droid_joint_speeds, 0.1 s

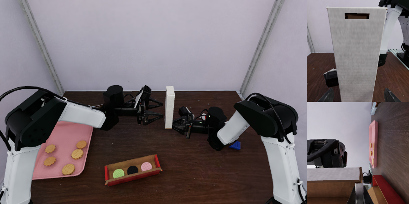R joints 26 126 50 79 -58 92, 350 -76 116, 12 99 2, 1 1 -100, 8. L joints -36 122 73 48 54 0, 349 -31 199, -1 -100 -1, -100 1 1, 67. Camera -161 -2 665, 77 0 -64, 0 -100 0

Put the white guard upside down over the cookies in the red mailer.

[0.00, 0.00, 0.00, 0.00, 0.00, 0.00, 1.00, -0.08, 0.02, 0.04, -0.02, -0.08, 0.00, 0.28]
